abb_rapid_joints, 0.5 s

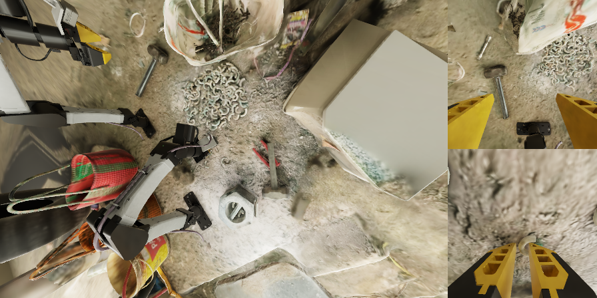R joints 42 108 67 -49 0 46, 243 -93 4, 0 0 -100, -9 -100 0, 18. L joints 13 77 100 -84 6 12, 274 356 304, 49 1 -87, -1 -100 -1, 94. Camera 502 -281 573, -30 22 -93, 73 -58 -37
T_ROB_R: MoveAbsJ [41.6,107.6,66.9,-49.4,0.4,46.5], vmax, fine, tool0;
T_ROB_R: g_MoveTo 17.5;
T_ROB_L: MoveAbsJ [13.4,76.8,99.5,-84.3,6.3,12.4], vmax, fine, tool0;
T_ROB_L: g_MoveTo 93.9;

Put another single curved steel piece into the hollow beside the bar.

T_ROB_R: MoveAbsJ [41.3,108.0,66.7,-49.6,0.4,46.2], vmax, fine, tool0;
T_ROB_R: g_MoveTo 3.4;
T_ROB_L: g_MoveTo 94.0;
